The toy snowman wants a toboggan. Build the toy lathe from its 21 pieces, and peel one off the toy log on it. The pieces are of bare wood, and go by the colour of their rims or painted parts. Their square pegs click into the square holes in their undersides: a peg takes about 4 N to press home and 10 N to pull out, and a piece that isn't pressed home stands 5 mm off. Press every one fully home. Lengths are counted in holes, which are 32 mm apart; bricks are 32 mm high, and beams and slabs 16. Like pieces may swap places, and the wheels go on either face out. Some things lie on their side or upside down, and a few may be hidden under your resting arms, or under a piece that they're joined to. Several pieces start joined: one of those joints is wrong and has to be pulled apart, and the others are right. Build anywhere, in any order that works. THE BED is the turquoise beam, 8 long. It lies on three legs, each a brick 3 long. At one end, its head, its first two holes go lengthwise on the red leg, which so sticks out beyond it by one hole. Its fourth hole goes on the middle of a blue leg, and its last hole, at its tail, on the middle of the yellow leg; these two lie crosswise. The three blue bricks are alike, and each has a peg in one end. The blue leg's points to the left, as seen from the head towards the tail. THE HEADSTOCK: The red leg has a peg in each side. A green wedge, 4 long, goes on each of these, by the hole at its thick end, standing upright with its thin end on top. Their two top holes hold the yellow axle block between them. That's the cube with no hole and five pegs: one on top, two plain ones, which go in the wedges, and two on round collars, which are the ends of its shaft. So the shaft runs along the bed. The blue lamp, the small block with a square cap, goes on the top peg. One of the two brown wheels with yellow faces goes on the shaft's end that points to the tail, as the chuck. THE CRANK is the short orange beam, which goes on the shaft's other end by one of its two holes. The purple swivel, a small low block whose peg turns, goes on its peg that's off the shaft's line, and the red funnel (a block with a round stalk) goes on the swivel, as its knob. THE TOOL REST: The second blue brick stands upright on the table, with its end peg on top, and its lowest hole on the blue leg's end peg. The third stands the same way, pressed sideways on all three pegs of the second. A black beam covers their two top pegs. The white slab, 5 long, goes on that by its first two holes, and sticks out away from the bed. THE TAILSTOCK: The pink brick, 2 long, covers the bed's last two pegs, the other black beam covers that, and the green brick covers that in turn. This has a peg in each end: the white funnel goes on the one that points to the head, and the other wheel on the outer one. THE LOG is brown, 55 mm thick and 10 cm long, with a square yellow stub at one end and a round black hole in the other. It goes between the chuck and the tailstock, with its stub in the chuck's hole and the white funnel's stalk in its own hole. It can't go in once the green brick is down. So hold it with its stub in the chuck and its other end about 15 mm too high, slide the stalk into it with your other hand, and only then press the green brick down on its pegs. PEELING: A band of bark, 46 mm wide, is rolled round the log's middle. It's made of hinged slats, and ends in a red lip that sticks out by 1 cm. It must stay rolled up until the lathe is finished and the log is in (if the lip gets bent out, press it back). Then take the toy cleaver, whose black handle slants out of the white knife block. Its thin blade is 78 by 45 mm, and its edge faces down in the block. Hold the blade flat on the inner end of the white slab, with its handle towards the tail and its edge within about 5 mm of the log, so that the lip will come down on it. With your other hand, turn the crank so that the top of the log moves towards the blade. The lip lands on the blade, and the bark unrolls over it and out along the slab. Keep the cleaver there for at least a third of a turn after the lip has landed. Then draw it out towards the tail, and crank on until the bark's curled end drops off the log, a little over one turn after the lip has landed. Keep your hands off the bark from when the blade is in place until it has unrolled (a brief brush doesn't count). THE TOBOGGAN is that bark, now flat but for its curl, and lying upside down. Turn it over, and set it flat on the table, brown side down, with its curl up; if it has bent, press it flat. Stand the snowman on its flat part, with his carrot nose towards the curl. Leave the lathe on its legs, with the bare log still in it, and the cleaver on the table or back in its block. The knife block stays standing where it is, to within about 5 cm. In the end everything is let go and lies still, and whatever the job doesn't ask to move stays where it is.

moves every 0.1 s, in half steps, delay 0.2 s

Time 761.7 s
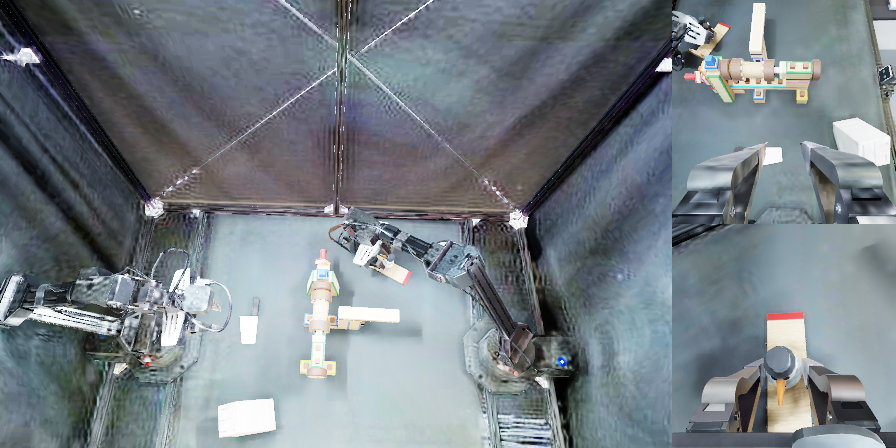C564 R547807368551581472447505415034 L442735309559581499504499600029

R511530494496500493490
R510530496
R511528494497502494490
R510524496496502496490
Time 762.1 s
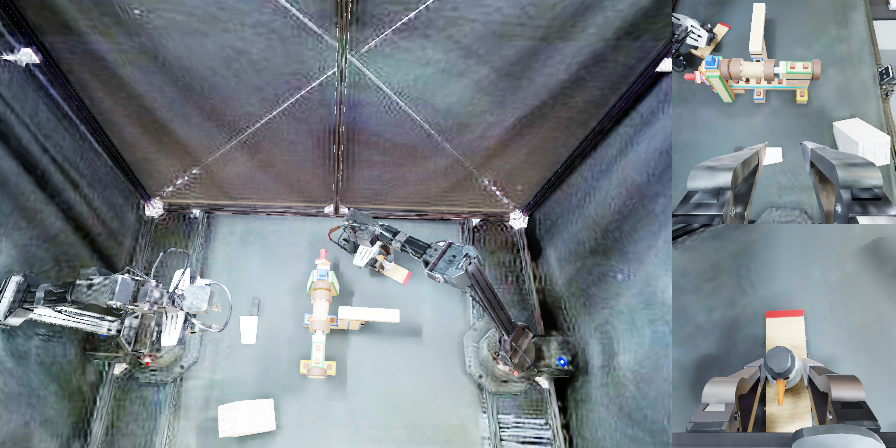C564 R547809368551581472447504415034 L442735309559581499504499600029

R511520494497502494490
R511518494496500493490
R511518497497502494490
R509518494496500496490
R510518496496502496490
R511518494497502494490
R510518496497500494490
R511518494496500493490
R511518494494502494490
R510518496497502494490
R511518497497502494490
R510518496497500494490
R510518496497500494490
R510518496497502494490
R510518496497502494490
R510518496497502494490
R510518496496502496490
R510518496497500494490
R511518497497502494490
R510518496497502494490
R510518496497502494490
R510518496496500496490
R510518496496502496490
R510522496497502494490
R510524496497500494490
R511528494497500494490
R511530494494502494490
R500500500500500500490
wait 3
R500502500500500500519
R500502500500500500519
R501502499500500500516
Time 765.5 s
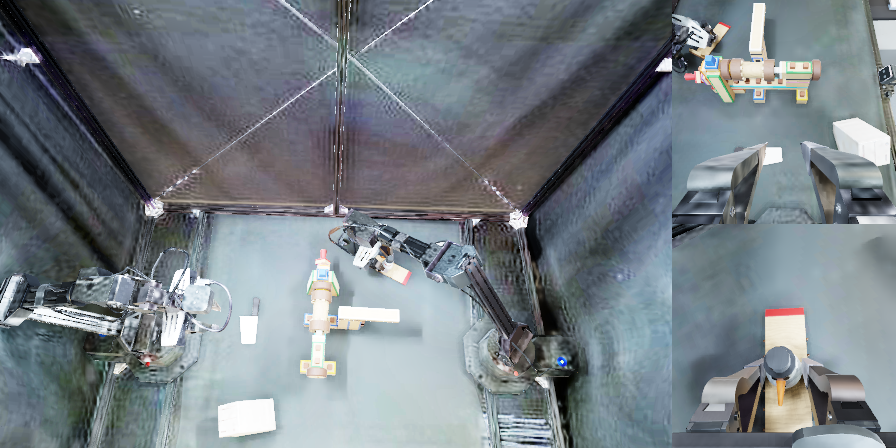C564 R547810368551581472447504415034 L442735309559581499504499600029

hold
hold
hold
hold
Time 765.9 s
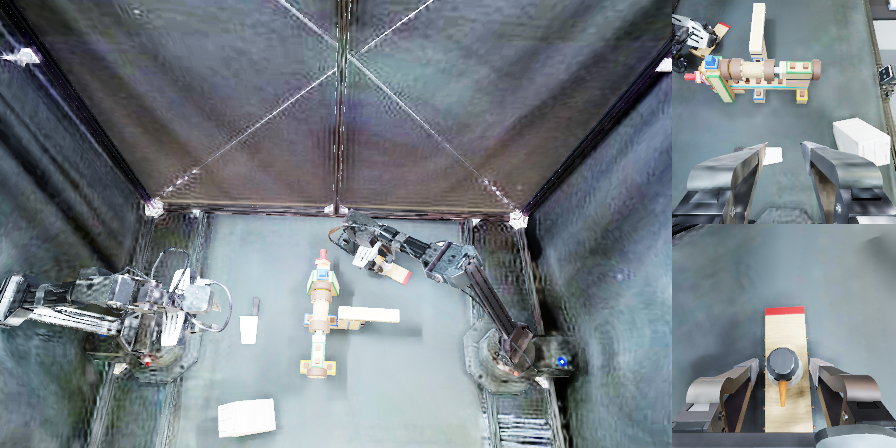C564 R547810368551581472447504415051 L442735309559581499504499600029

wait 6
R494488503
R490474507
R482450510
R476434515
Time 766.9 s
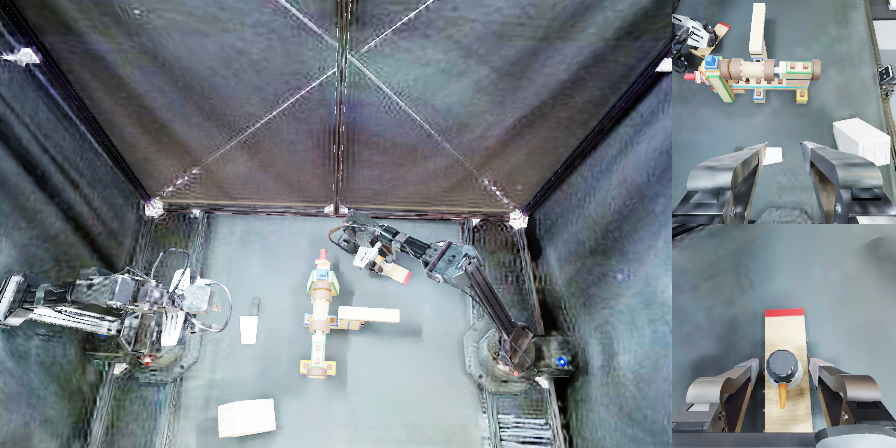C564 R547810368552581472447504415051 L442735309559581499504499600029

R476420513
R476410513
R475402489504494507500
R472396469510490516500
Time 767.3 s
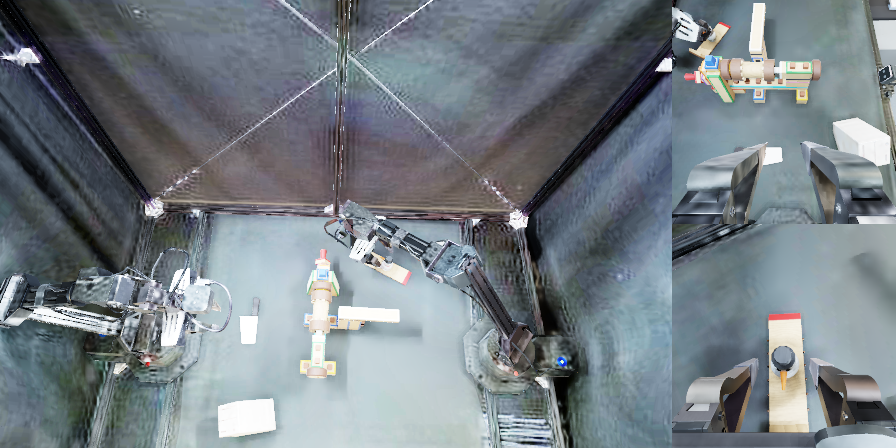C564 R544798369552581472447504416051 L442735309559581499504499600029

R471400442514484523500
R479406425514480526500
R489418415513480527500
R496426414513482527500
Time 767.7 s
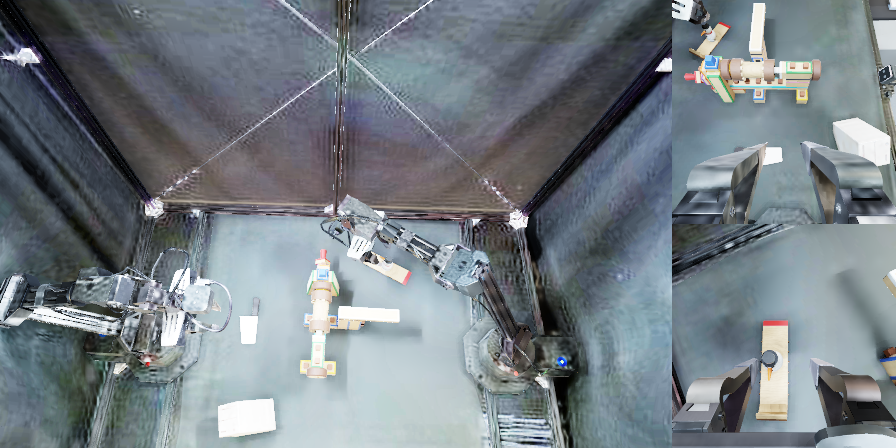C564 R540781363546587480452505412051 L442735309559581499504499600029

R506434415511482528500
R512438412511482528500
R522446414511482528500
R525452414508482528500
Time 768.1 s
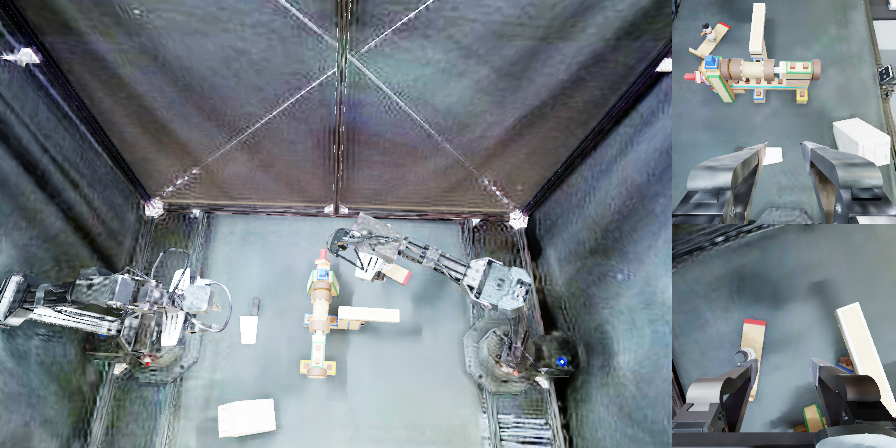C564 R539766347531595492463504407051 L442735309559581499504499600029

R530462417507484530500
R536470420505484528500
R542476422504484527500
R543484424504482527500
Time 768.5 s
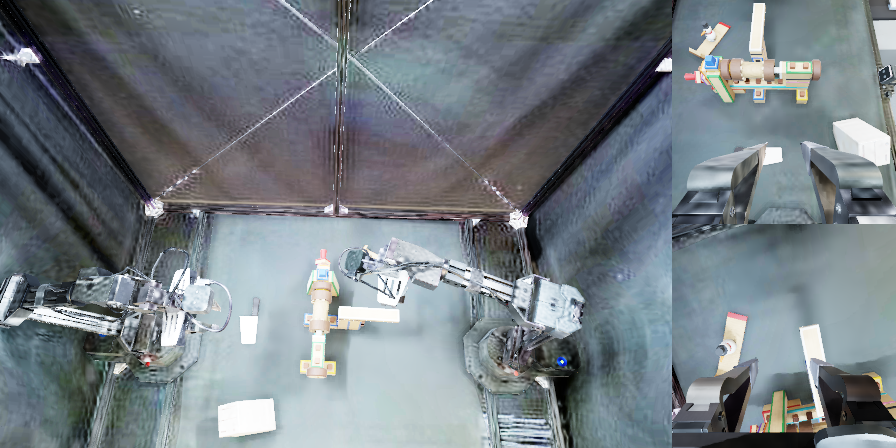C564 R545756331513599500473504404051 L442735309559581499504499600029

R547492428503482528500
R547498431501484527500
R549506438500484525500
R546514444498484524500
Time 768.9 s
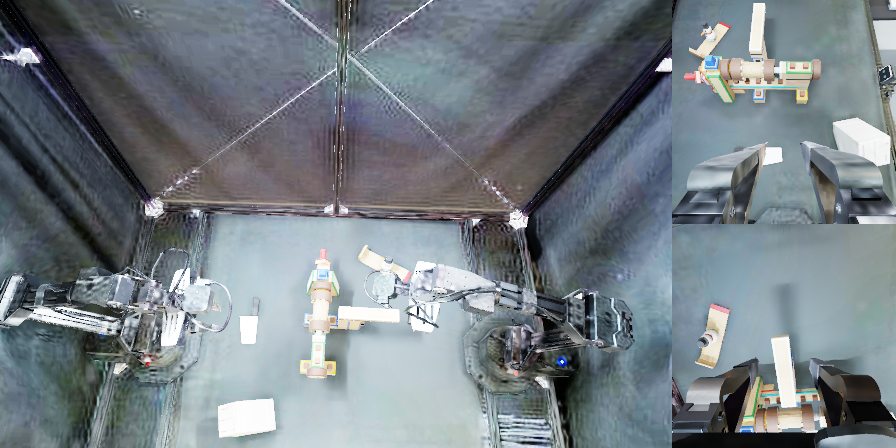C564 R554751317493600504483503401051 L442735309559581499504499600029

R538518454497486520500
R531520461498490516500
R520520472499492510500
R513520479499492507500
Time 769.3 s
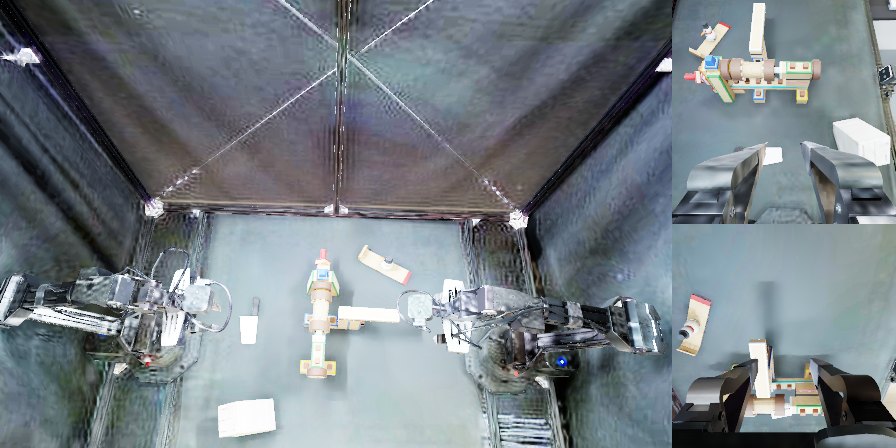C564 R564751307475597502493501400051 L442735309559581499504499600029

R501518490
R493516496
R487516499499500493500
R487516499499500493500
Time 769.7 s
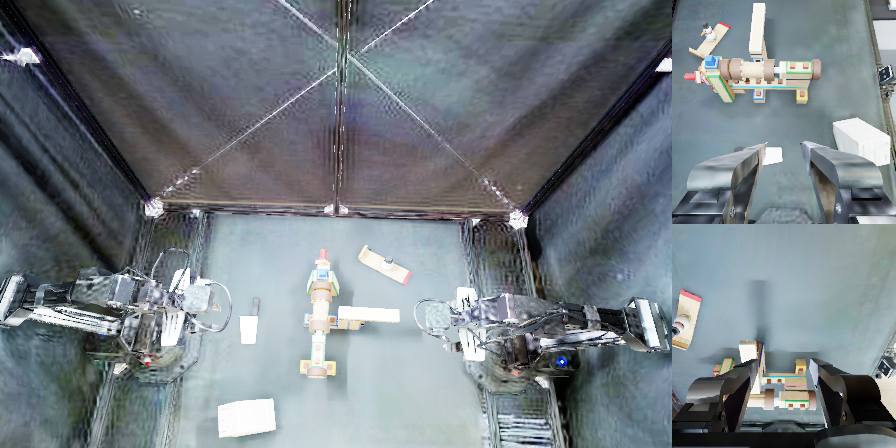C564 R568751304468595501497500400051 L442735309559581499504499600029

R489514500499502493500
R487512501500500494500
R486514500499500493500
R486514500499500493500
R486514500499502493500
R487514501499502493500
R487514501500500494500
R487514501500500494500
R487514501500500494500
R487514501500500492500
R487514501500500492500
